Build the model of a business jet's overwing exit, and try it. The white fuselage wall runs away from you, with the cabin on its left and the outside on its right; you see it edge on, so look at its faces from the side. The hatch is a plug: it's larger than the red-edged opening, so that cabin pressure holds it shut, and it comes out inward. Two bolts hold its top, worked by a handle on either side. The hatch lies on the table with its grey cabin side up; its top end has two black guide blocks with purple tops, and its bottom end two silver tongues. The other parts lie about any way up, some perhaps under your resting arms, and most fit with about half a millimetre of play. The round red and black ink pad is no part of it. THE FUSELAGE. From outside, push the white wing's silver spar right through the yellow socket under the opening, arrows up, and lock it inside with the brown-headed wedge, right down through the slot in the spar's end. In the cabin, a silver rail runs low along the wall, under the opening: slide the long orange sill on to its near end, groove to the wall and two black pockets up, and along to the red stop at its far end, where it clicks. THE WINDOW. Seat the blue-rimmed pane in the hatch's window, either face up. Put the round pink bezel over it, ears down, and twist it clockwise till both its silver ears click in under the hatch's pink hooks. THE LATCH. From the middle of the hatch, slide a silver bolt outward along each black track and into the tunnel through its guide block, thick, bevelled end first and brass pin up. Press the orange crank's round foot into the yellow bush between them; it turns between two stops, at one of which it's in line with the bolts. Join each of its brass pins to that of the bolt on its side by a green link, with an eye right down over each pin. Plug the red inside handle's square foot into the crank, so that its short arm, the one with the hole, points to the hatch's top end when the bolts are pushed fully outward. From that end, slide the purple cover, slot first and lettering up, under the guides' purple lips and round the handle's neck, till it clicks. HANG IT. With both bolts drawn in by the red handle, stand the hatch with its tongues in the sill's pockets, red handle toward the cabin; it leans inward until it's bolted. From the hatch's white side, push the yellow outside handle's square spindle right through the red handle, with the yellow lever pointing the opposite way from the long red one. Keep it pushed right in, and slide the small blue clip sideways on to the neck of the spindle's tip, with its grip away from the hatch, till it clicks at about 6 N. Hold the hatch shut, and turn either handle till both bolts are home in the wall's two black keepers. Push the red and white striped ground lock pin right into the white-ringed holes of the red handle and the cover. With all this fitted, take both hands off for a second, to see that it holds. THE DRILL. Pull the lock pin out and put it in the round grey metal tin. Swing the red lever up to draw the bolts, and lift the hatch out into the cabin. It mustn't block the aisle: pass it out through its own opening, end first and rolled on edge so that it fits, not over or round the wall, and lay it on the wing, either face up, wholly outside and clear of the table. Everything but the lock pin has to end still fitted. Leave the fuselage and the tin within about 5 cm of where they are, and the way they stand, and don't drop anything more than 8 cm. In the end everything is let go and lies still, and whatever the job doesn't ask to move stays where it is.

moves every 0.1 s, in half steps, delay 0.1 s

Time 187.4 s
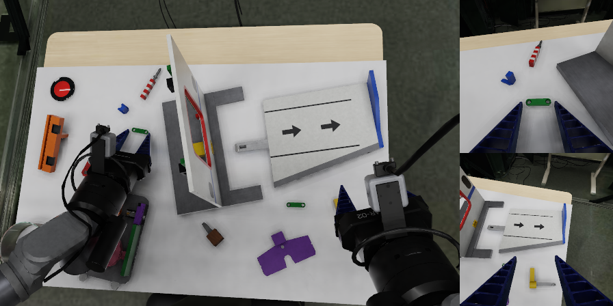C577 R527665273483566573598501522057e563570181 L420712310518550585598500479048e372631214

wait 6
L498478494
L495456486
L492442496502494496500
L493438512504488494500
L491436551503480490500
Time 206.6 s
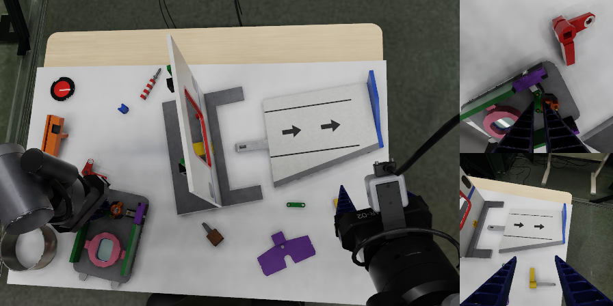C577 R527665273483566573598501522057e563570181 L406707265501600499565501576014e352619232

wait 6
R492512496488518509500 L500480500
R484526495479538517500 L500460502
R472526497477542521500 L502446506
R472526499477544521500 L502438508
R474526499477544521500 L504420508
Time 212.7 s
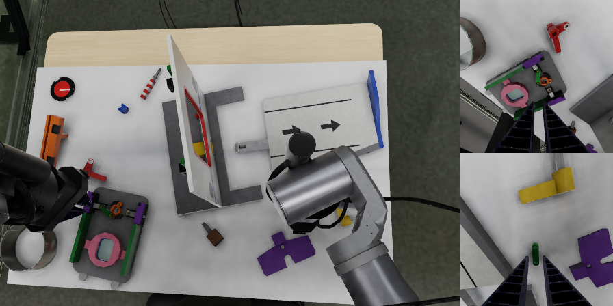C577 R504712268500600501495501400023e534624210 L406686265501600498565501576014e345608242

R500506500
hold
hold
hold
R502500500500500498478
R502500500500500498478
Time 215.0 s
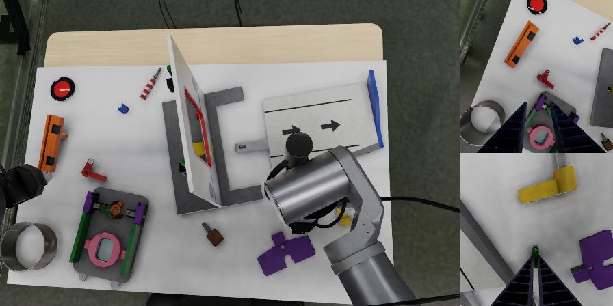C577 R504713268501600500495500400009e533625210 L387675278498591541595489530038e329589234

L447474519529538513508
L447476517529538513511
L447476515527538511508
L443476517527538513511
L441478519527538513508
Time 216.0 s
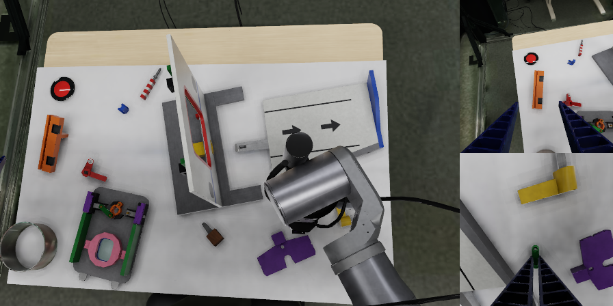C577 R504713268501600500495500400009e533625210 L368665288514571569598501479060e322561223

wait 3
R502468500
R502438500
R510434505508486496492
R514444505514470491492
R520454503517458485492
R522460505521454483492
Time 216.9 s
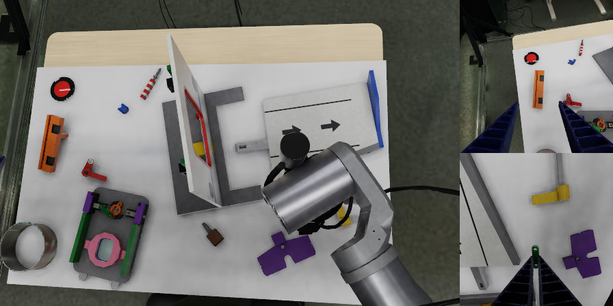C577 R506700269505600506509506401009e539621209 L368665288514571569598501479060e322561223

R522462503521452483492
R522462501521450483492
R520462501521450483492
R520462501519452483492
R520462501519452485492
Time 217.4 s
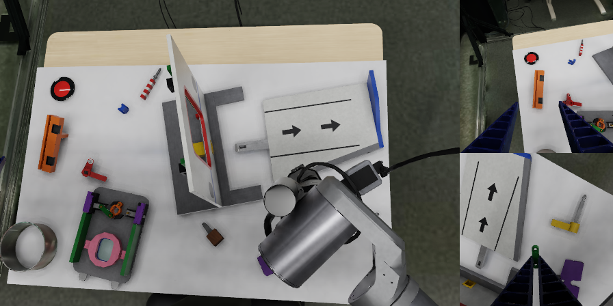C577 R512690270514594530552519417009e549612204 L368665288514571569598501479060e322561223

R522462501519452485492
R522462499519452483492
R520462501521452483492
R520462499519450483492
R522462497519450483492
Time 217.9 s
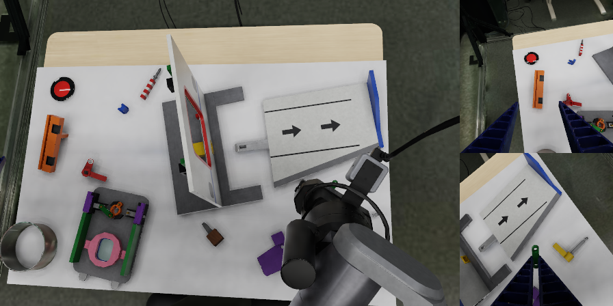C577 R518680272509585552585521451009e560596197 L368665288514571569598501479060e322561223

R522462499519452483492e527418473
R522464497519452483492e521418477
R524462499519452483492
R524466497519452481492
R526466499519454481492
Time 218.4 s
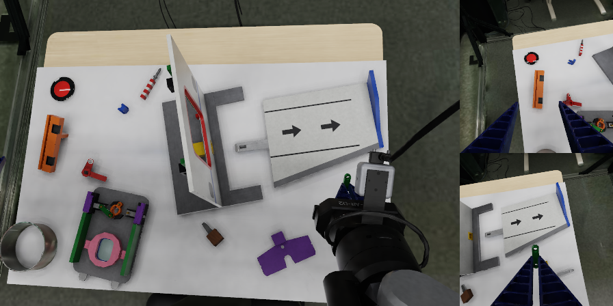C577 R523671273496574567599513492009e567577193 L368665288514571569598501479060e322561223

R526468497517454483492
R520482497509472490492
R512498495502494494492
hold
R496498498
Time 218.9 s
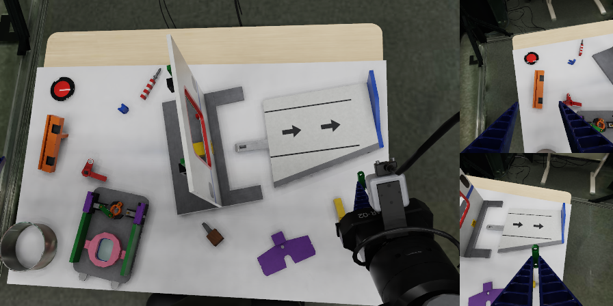C577 R527665273484566573598500522009e567564190 L368665288514571569598501479060e322561223

hold
hold
hold
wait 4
R500470502
R500438504
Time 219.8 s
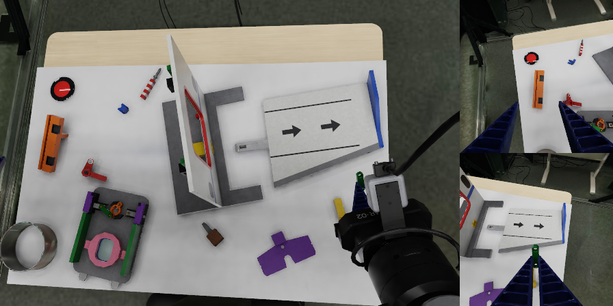C577 R527665273484566573598500522010e567564190 L368665288514571569598501479060e322561223

R506424536512502497492
R513426563524506495492
R520430585532508494492
R519432593534510492492e501548490
R515430595536510494492
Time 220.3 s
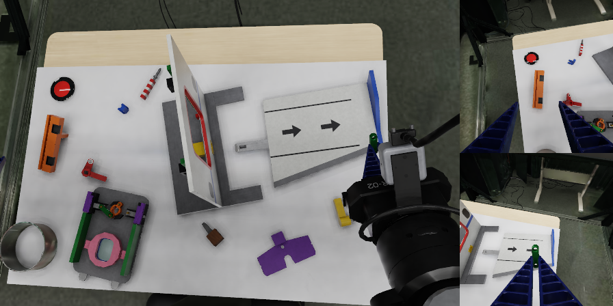C577 R530646286489553584598494517010e567559191 L368665288514571569598501479060e322561223

R507426594534510498492
R501424590532510498492
R490422589532510502492
R478420585530508504492
R472420582530506506492
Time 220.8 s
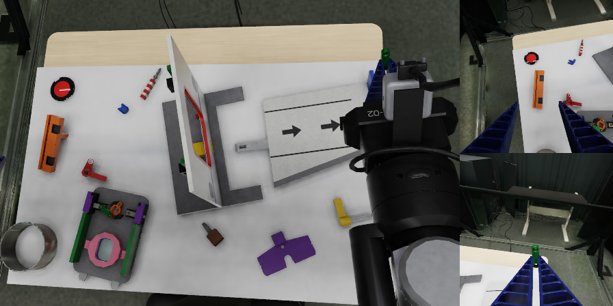C577 R530626310498527596599489505010e567574195 L368665288514571569598501479060e322561223

R460418576528502507492
R454418570524500507492
R443416565522498509492
R437418561520496509492e475564563
R431420554518494509492e471556568
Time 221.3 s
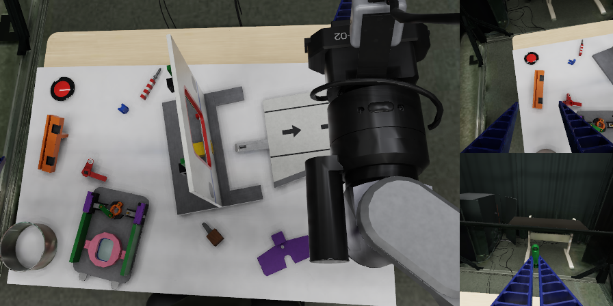C577 R521607326499506600600494501010e565589207 L368665288514571569598501479060e322561223

R428418548518492509492
R422420540516490507492
R420422534516490505492
R415420526516488505492
R415422522514486505492
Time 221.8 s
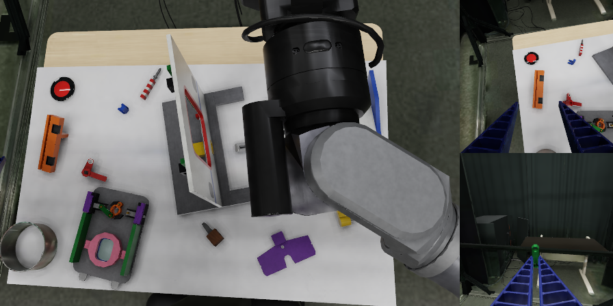C577 R500585338491488599600500509009e557600227 L368665288514571569598501479060e322561223

R413420514512486503492
R412422508512486501492
R408420501514484501492e453508566
R410422499514484501492e451506563
R411424490512484499492
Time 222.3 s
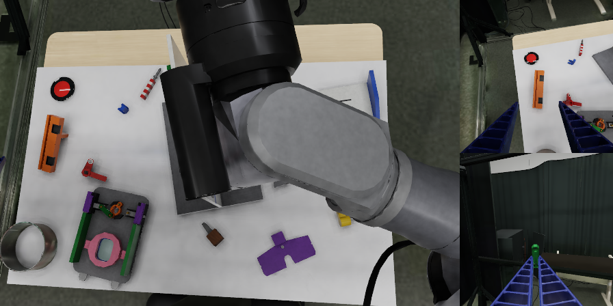C577 R477564340479476595598500522009e547601244 L368665288514571569598501479060e322561223

R411426484512484497492
R433452485508488498492
R458480492502492498492
R470496496500494498492
R470496496500496498492e481504513
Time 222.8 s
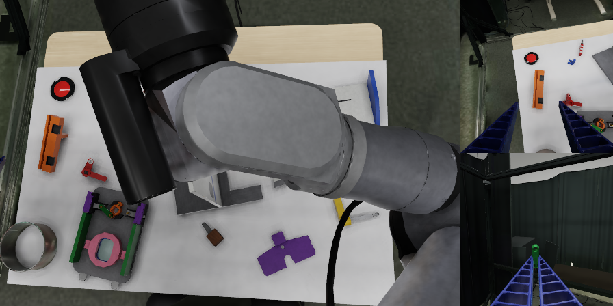C577 R461552337469470590595497532010e539599256 L368665288514571569598501479060e322561223

R470496496500496496492
R470494496500494496492
R472494497500494498492
R476510499498496496492
R482524499496496494492
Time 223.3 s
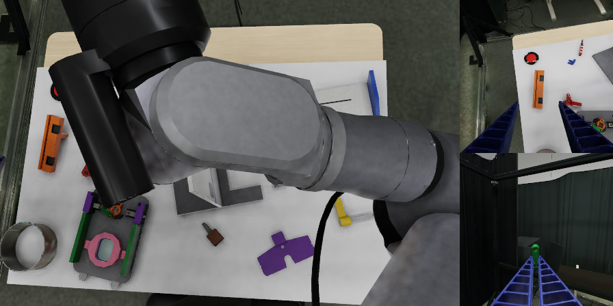C577 R454551336464471589593495536010e536599259 L368665288514571569598501479060e322561223

R484530501492498494492
R486530501492498496492
R484528501494498496492
R484530501494498494492
R484530501492496494492
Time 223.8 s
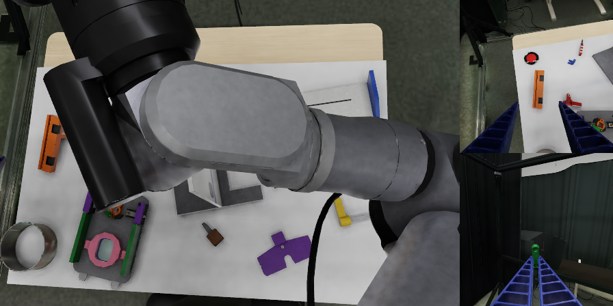C577 R450557336461477589592494538010e535599259 L368665288514571569598501479060e322561223

R484528501492496494492
R486526501494498494492e492508500
R486528501494498494492e490510499
R486530501492498496492
R488530503494498496492
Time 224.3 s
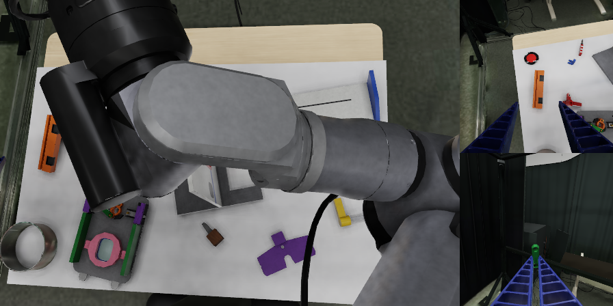C577 R447563335458483589591492541010e533600259 L368665288514571569598501479060e322561223

R486530501494498494492
R486532501494498494492
R484530501492498494492
R484530501492498494492
R486526501494496494492
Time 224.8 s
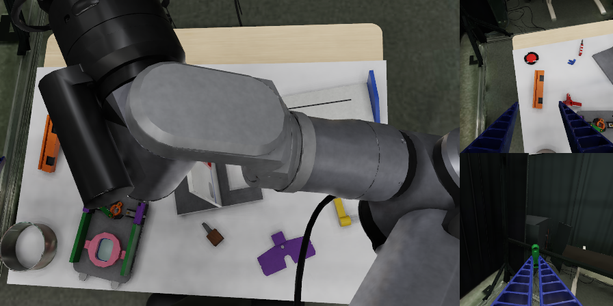C577 R443571336456491590590491543010e532601260 L368665288514571569598501479060e322561223

R486528501494496494492
R486528501494498494492
R486530501494498494492
R484530501494498494492
R486530501494498494492
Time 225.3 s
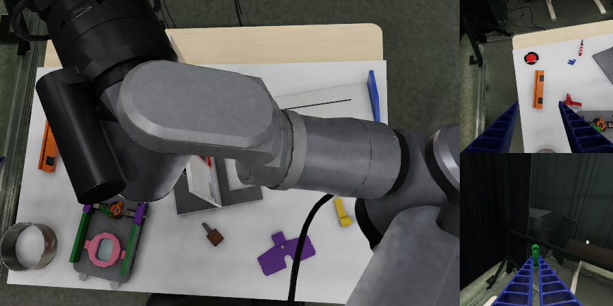C577 R440578336454498589588490546010e531601260 L368665288514571569598501479060e322561223

R484530499494496496492
R486528501494496496492
R486530499494498494492
R486530499494498494492
R486530499494496494492
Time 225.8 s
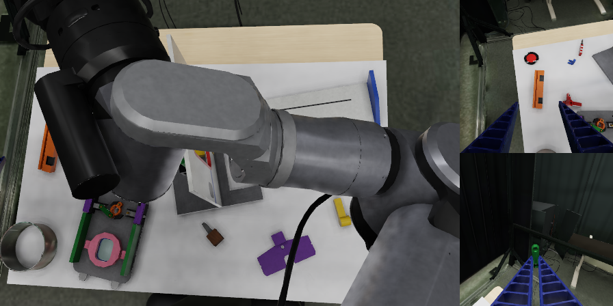C577 R437584335452504588587489548010e530601261 L368665288514571569598501479060e322561223

R486528499494496494492
R486528499494498494492
R486528499494498494492
R486530499494496494492
R488528499494496494492
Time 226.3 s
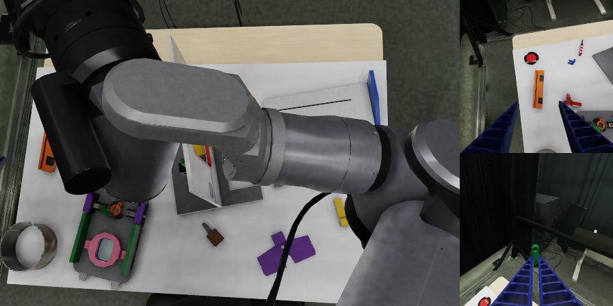C577 R434592335450511586585488551010e528601261 L368665288514571569598501479060e322561223

R490528495494498494492e490510499
R490528493494498492492e488512497
R492532490494498494492
R494530492494498494492
R492532490494496494492
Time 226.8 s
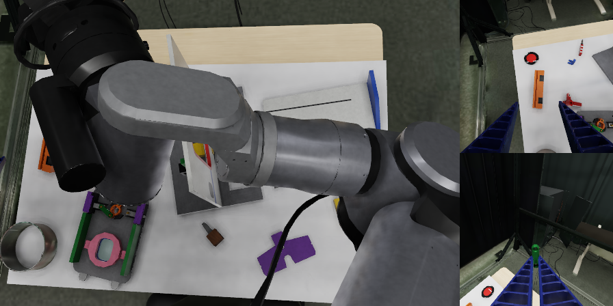C577 R431598333449518584583486554010e526603261 L368665288514571569598501479060e322561223

R492530490494496494492
R492530490494496494492
R492530492494498494492
R492530490494498494492
R491530488494496492492
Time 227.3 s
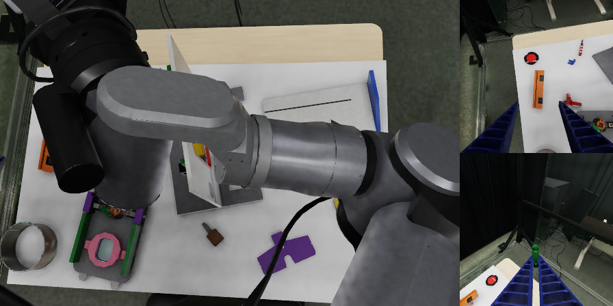C577 R429606331448525582581485557010e526603261 L368665288514571569598501479060e322561223

R493530488494496492492
R494528490494498494492
R494530490494498494492
R491530488494496494492
R493530488494496492492
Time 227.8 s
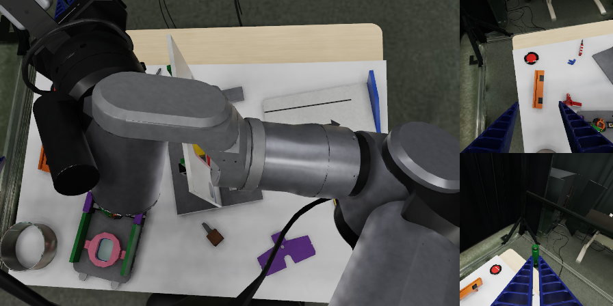C577 R427612328447532579579484559010e525604261 L368665288514571569598501479060e322561223

R493528488494496492492
R493528488494496494492
R494530490494498494492
R491530488494498494492
R491530488494496494492
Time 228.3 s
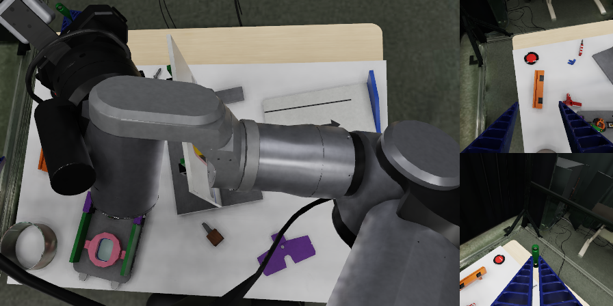C577 R426619325447538575576484562010e524604261 L368665288514571569598501479060e322561223

R493530488496496492492
R493530488496496492492
R491528488494496494492
R494528490494498494492
R493528488494496494492e490510497
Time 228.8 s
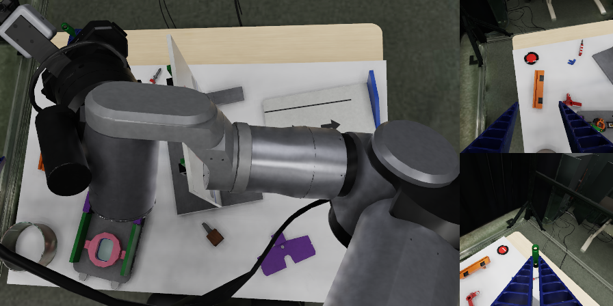C577 R424626322447545572574483565010e523605261 L368665288514571569598501479060e322561223

R493530488494496492492e490510495
R494530490494498494492
R493528488496496494492
R493530486494496494492
R493530486494496494492
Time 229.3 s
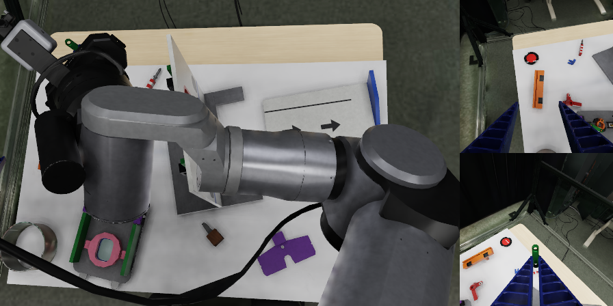C577 R423633319447551568571482568010e521606261 L368665288514571569598501479060e322561223

R493530488494496492492
R493530488494496492492
R495528486496498494492
R499528484496498492492
R501528484494496492492
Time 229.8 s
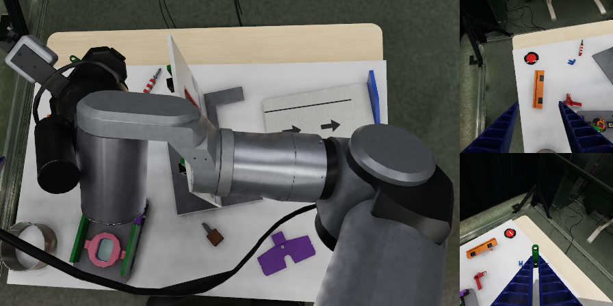C577 R421640316448557564568482571010e519607261 L368665288514571569598501479060e322561223

R499526484494496492492
R499526484494496494492
R499528482494496494492
R501528484496496492492
R501528484494496492492
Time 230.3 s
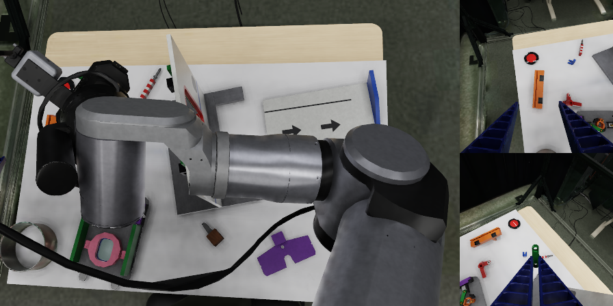C577 R421645312449562560565482574010e518607261 L368665288514571569598501479060e322561223

R501526482494496492492
R501524482496496492492
R501526480496496494492
R503526480494496494492
R505528480494496492492
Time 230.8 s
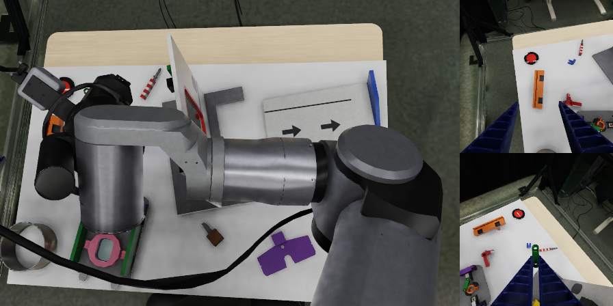C577 R422652307451568555561482577010e517608261 L368665288514571569598501479060e322561223

R505526482494496492492
R503526480494496492492
R503524482496496492492
R503524482496494492492
R503526482494496492492
